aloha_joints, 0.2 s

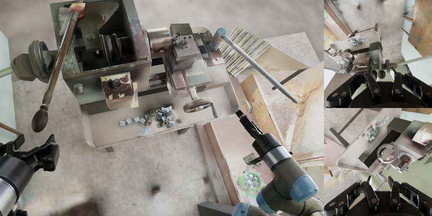R joints 56 -110 161 -200 -57 33, 441 -258 1030, 90 7 -43, 29 65 70, 58. L joints 89 -114 111 -128 -100 12, 468 377 1234, 64 -19 -75, 27 96 -1, 63. Camera 315 190 1795, 27 -20 -94, -26 -96 13
[1.554, -1.991, 1.940, -2.236, -1.754, 0.202, 0.72, 0.982, -1.927, 2.805, -3.485, -0.987, 0.576, 0.66]

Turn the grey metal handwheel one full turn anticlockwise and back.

[1.560, -1.977, 1.942, -2.265, -1.767, 0.218, 0.71, 1.063, -1.711, 2.826, -3.799, -1.060, 0.704, 0.66]
